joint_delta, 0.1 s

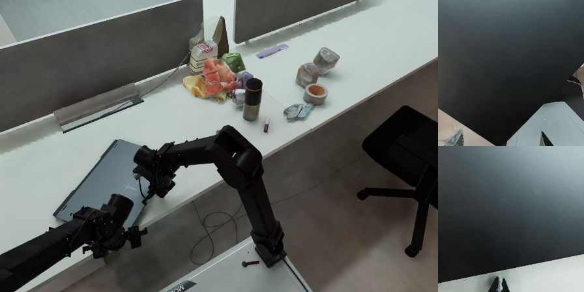R joints 28 110 72 -36 2 4, 354 -108 13, 23 11 -97, 42 -91 0, 0. L joints -49 102 63 -43 -10 -34, 241 71 19, 19 -2 -98, -23 -97 -2, 57. Camera -183 -14 852, 56 -34 -76, -52 -86 0

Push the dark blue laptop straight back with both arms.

R526457428592518529500 L465448424598436456487
